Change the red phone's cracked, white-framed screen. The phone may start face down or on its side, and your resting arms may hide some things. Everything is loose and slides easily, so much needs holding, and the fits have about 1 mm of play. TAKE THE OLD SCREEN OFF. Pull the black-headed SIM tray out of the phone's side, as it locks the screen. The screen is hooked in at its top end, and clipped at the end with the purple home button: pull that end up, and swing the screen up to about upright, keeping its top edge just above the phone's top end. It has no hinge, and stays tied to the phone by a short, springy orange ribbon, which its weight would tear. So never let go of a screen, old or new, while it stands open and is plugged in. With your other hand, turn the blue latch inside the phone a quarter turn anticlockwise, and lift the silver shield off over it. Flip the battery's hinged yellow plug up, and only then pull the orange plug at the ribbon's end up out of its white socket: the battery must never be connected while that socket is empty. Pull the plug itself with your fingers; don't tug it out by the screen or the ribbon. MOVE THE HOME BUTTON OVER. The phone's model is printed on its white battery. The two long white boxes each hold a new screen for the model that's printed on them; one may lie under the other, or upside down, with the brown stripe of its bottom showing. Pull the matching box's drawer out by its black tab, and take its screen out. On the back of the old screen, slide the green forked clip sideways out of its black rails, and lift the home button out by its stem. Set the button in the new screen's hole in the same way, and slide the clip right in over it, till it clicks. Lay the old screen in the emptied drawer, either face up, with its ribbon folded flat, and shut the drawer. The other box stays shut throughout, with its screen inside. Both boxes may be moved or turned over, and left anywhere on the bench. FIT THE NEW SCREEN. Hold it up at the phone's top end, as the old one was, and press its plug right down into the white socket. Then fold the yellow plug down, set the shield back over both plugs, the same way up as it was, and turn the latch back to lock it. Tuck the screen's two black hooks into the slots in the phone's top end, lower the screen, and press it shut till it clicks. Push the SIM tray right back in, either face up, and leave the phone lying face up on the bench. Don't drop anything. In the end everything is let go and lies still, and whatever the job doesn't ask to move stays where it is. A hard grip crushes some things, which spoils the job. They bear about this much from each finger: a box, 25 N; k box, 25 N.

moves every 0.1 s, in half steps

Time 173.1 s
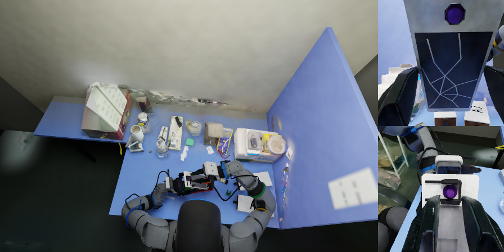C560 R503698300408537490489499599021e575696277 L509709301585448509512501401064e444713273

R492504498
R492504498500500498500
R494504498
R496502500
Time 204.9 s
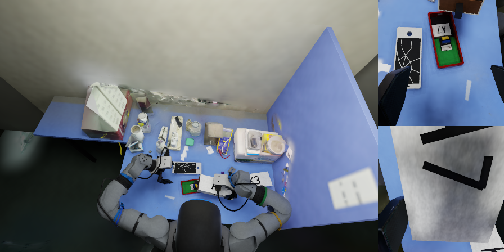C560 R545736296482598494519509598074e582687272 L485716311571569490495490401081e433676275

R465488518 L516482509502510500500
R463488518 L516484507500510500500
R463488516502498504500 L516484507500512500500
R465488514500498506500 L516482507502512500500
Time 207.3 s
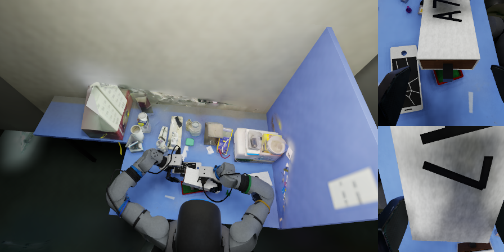C560 R528733302476597493520512597074e570687285 L495716311570569479482488402081e438678283

R482488509 L510502500502504502500
R480488509 L508502500
R484488509 L506500502
R486490507e496486504 L504498504
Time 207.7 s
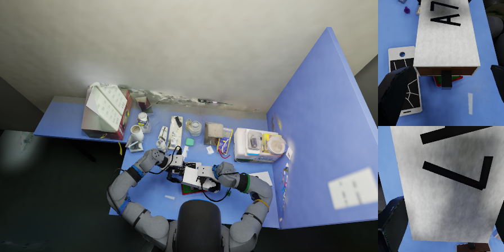C560 R527733303476597493520511597074e569687285 L495717311569569478482487403081e438678283

R490490504e498486504 L504496504
R490490500 L504496502
R490490500 L504496502
R490490504 L504496502
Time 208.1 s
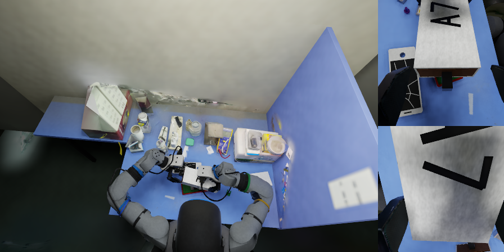C560 R527732303476597494519511597074e569686286 L496716311569569478481488403081e439678283

R492490504
R492494502
R494496500
hold
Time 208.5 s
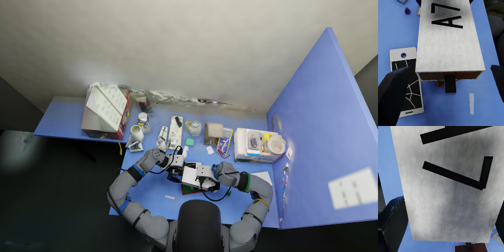C560 R526731303475597494518510598074e569686286 L496716311569569478481488403081e439678284

hold
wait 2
L512516497500498498500
L522528493502498496500
L527534489
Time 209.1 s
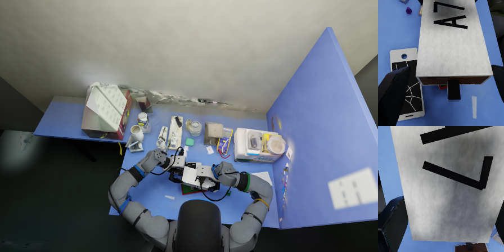C560 R526731303475597494518511598074e569686286 L498719311569569480482489402081e439679284

L518522491502498498500
L516518493
L514518493
L514518493
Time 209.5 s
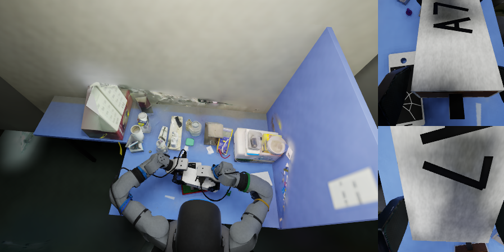C560 R526731303475597494518511598074e569686286 L501722310570569481482491402081e440680285

L514516493
L512514493
L512516493
L512516493
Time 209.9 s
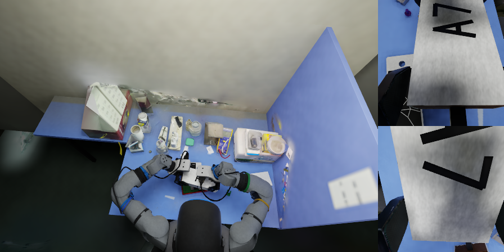C560 R526731303475597494518510598074e569686286 L503724310570569481482491402081e441682286

L510512494
L504508494
L500504496
L500504496
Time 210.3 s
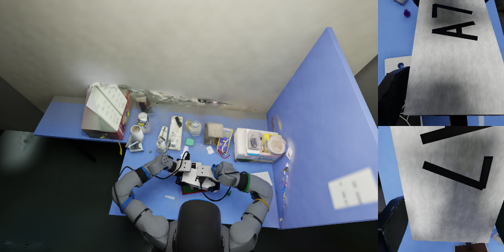C560 R526731303475597494518510598074e569686286 L504725309570569481482491402081e441682286

L500504496
L500504496
hold
hold
L500500498498500498488
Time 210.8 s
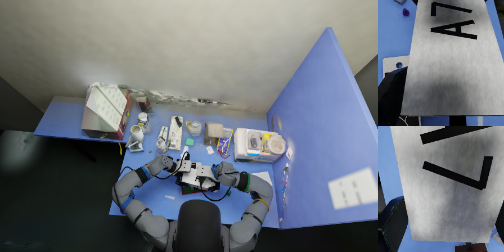C560 R526731303475597494518510598074e569686286 L504726309570569481483490402079e441682286

L500500498500500498488
L500500500500500498492
L500498500500500500495
L500498500500500500495
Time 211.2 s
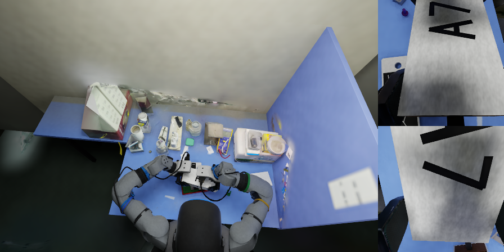C560 R526731303476597495518510598074e569686286 L504726309570569480483490402074e441683286

L500498502500500500495
L500498502500500500505
hold
hold
hold
R500500500498500502509
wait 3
